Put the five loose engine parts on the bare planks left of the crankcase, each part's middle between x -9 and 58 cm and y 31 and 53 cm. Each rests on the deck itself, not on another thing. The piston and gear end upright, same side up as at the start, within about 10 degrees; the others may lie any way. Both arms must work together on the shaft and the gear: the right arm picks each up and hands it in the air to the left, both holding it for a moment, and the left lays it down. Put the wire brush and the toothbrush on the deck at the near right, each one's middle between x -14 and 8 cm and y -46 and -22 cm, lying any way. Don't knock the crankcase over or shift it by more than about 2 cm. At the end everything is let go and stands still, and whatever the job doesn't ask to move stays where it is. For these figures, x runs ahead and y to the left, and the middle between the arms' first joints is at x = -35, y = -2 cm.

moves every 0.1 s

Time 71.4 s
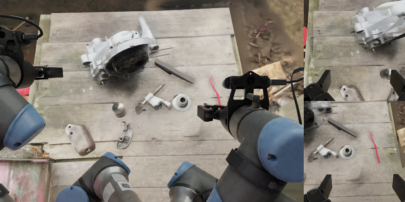C569 R549638300503586551600497501088 L421643326501588548600498503088

R498506503 L500508498496498500500
R496513506 L499516495493496500500
R492528513 L498535490486493500500
R490539518 L497548485483490500500
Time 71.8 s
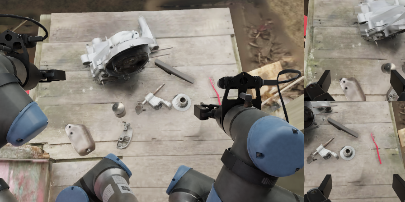C569 R547642302503586551600497500088 L421648324499591541600498507088

R486553524 L498563479481488500500
R484559527 L498569475482487501500
R482564529 L499573471485487501500
R482564529 L500572470488488501500
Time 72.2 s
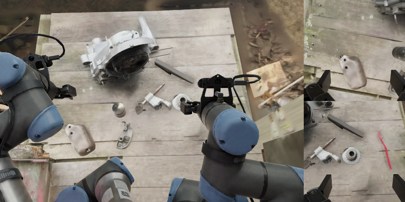C569 R541666313503586551600497501088 L420676314493599516597502525088

R484558525 L501572469492488499500
R486550522 L501572470493488498500
R490535515 L501572470494487496500
R493526511 L501572470494486496500
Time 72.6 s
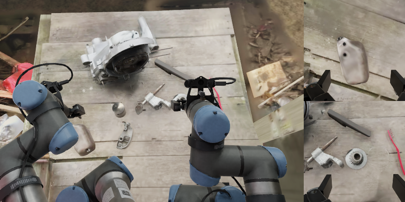C569 R536683320503586551600497501088 L421703303495600505592502540088

R497512505 L501565474496487496500
R498506502 L501558477496488496500
L501541484497492497500
L501529488498494498500
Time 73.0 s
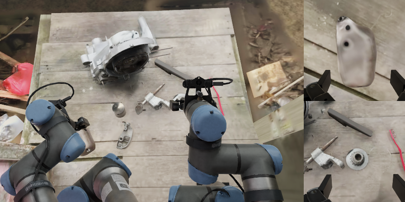C569 R536685321503586551600497501088 L422723295499600500585500552088

L500513495499497499500
L499505498
hold
hold
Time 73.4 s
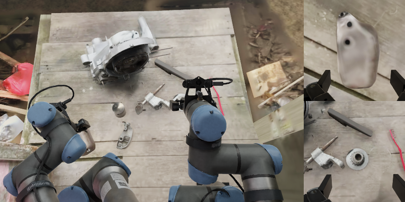C569 R535685321502586551600497501088 L422725294500600499584500554088

hold
L500504500
L500509500
L500517499
L500521499
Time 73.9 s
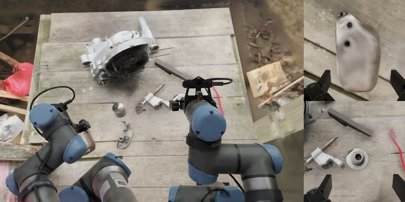C569 R535685321502586551600497501088 L421728294500600500584500554088

L501524498
L501525499
L500522499
L500519499
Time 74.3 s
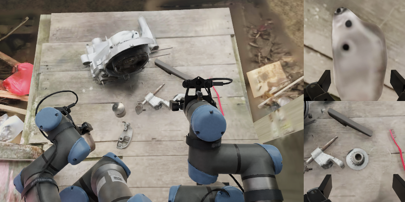C569 R535685321502586551600497501088 L421737294500600500584500554088

L500515499
L501513500
L501509500
L501507500
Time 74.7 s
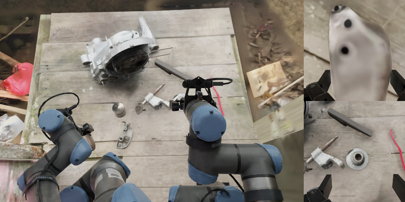C569 R535685321502586551600497501088 L421741294500600500584500554088

L501504500
L500502500
hold
hold
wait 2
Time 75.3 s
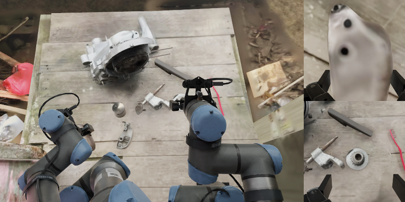C569 R535685321502586551600497501088 L421742294500600500584500554088

R498501500500496499486 L501500499501501500460
R496502500500493498486 L501500499501501500460
R492504501501484495487 L500500500500500500460
R489506502501479492500 L500500500500500500460
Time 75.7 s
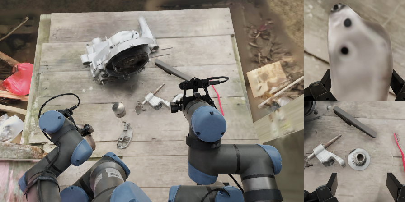C569 R533686321499586551599492514074 L422742293500600500585500553083

R484510503502471490500 L500496500500500500460
R481513503501468489500 L500492499500501500460
R477521507498469489500 L500481501
R476528512493474489500 L499472501
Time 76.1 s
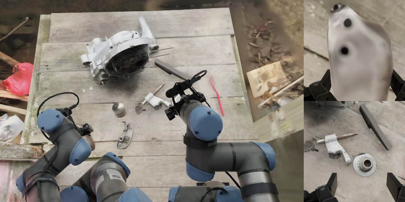C569 R527690322492586551587481546074 L422740293501600500585500553083

R472539519486481491500 L498464510502502504490
R471544523482486492500 L497463518504505507490
R468551527477490493500 L495468537506511513490
R468552528476492493500 L493475550508515517490
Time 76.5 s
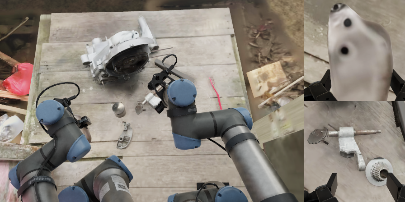C569 R515709331494597525572486568074 L420726302490599505589507546083

R472547526478494494500 L489485566507517519490
R476541522481495495500 L487491572506517518490
R483528515486496497500 L482495576502513511490
R488520511490497498500 L480496574500510505490
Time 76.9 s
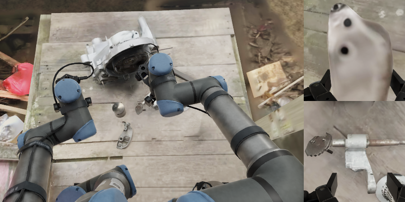C569 R507722338500600504567498574074 L416723325473595514593522530083

R494508505496498499500 L476495573497506496490
R497503503 L475496573495504492490
L474496572494502489490
L474497572494502490490
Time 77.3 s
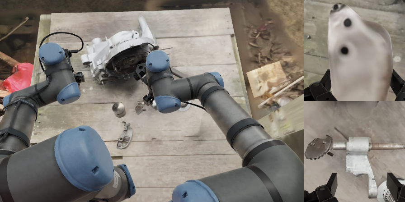C569 R506725339500600500566500575074 L405721355483598510596514523083

L475499572494503491490
L476501573495502491490
L479506573496501493490
L482509573496500494490
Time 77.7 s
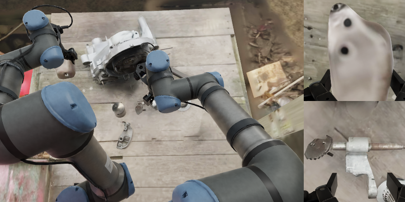C569 R506725339500600500566500575074 L396722382494600504598505521083

L485513572497500495490
L487515571498500496490
L490522558499500497490
L492526547498500498490
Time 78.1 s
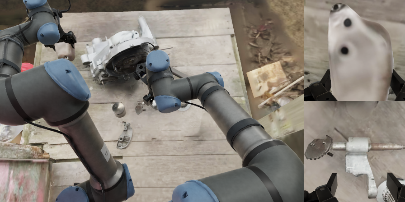C569 R506724339500600500566500575074 L391729406499600501598501521083

L495530527
L497530516
L500525505
L500520502
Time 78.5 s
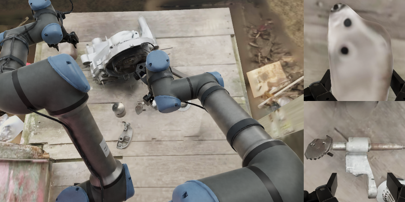C569 R506724339500600500566500575074 L390738412499600500598501521083

L500511500
L500507499
L500502500
hold
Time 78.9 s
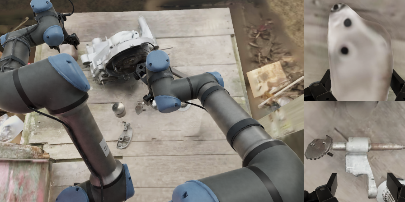C569 R506724339500600500566500575074 L390742412499600500598501521083

hold
hold
hold
R500505500 L500499500500500499514
R500509499 L500499500500500499505
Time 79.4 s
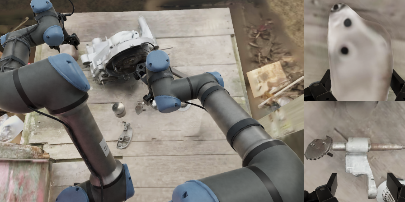C569 R506724339500600500566500575074 L390742412500600500598500521083

R501518499 L499494500500500500505
R501524498 L499489500
R501529498 L499480500
R500530498499501500500 L500474500
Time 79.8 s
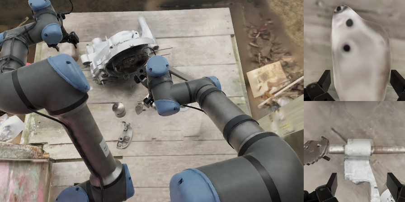C569 R506733339500600501566499575074 L390738412500600500598500521088

R500526498 L500475500
R500521498 L500480500
R501514498 L500489501
R501511499 L500494501
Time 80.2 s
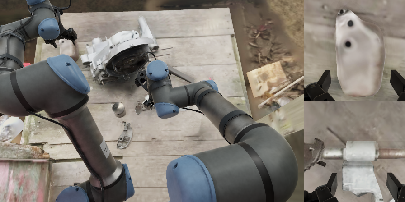C569 R506739339500600500566500575074 L390732412500600500598500521088

R501506499 L500498500
R500504499
R500502499
R500502499
R500502499
R500502499
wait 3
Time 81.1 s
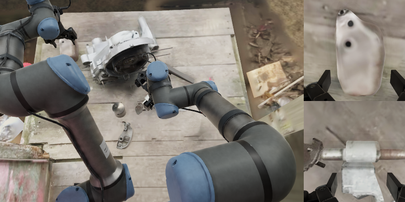C569 R506741339500600500567500575074 L390731412500600500598500521088

hold
R500500500500500500460 L501496493499504498460
R500500500500500500460 L503492485498509496460
R500500500500500500460 L507483468497519492460
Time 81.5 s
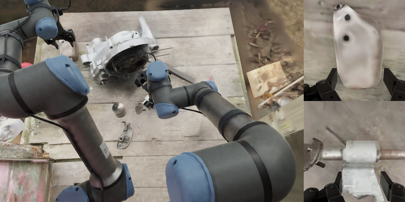C569 R506741339500600500567500575056 L391729408503600498599497513064

R500500500500500500460 L509478456496526490460
R501496500500500500460 L514470443497534486469
R501493500500500500460 L517467437498537484480
R500483500500500500460 L526466436501537484494
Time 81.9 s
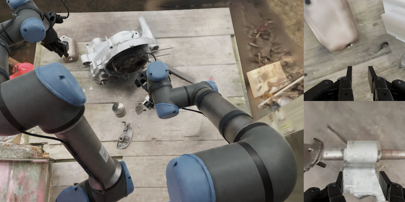C569 R506740338500600499567500575054 L397719387518598490594480471026

R500474502 L532468440503535485500
R498464502501496501490 L543470445506532487500
R497460501501493502490 L548471448508530488500
R493462499502483505490 L553472449510528489500
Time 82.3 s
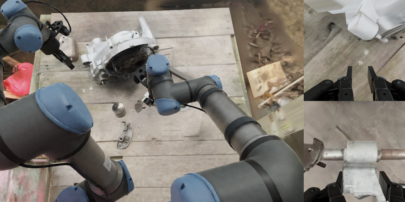C569 R505728338499600499561501579054 L413707367529595488570470435025

R491466497503477507490 L554472450511528489500
R487474495505467509490 L555472450511527489500
R485479494506463510490 L555472450512527489500
R484483493508459511490 L555472450512527490500
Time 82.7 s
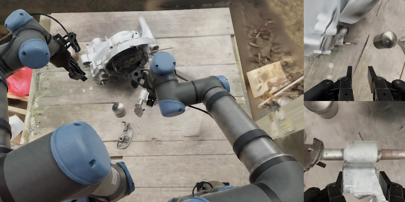C569 R501720336489599502530502595054 L431698351537592489542472414025

R484483494509459511490 L555472450513527490500
R484483493511459510490 L555472450514527490500
R483483493513459510490 L555472450515526489500
R484483493515460510490 L549475456514523491500
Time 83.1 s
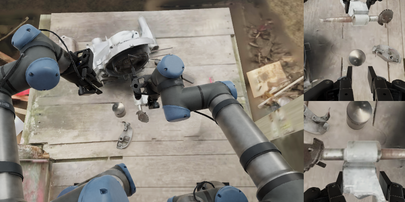C569 R495714333474596504478490597054 L451688332546589491507486401025

R484483493516460510490 L544477460512520492500
R484483494518461509490 L531484472509515495500
R483483493519461509490 L523489480506511496500
R484483493520463508490 L510496492503505498500
